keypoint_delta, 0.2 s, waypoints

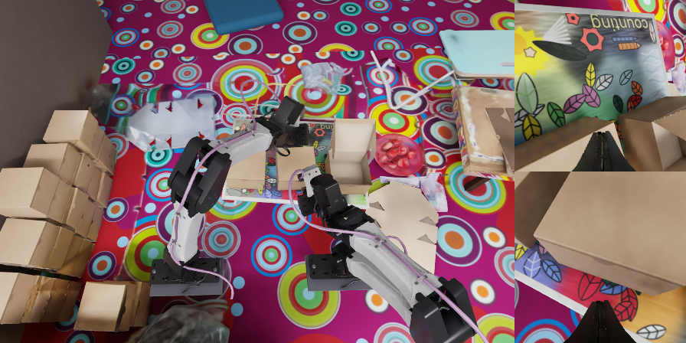R 130 830 359, -28 69 66, 93 1 37, 0. L 134 798 530, 53 75 39, 85 -47 -25, 0. Camera 919, -2 89 46, 100 2 0

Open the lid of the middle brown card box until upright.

R490502502511488517513488515 L490507511500506487500506485
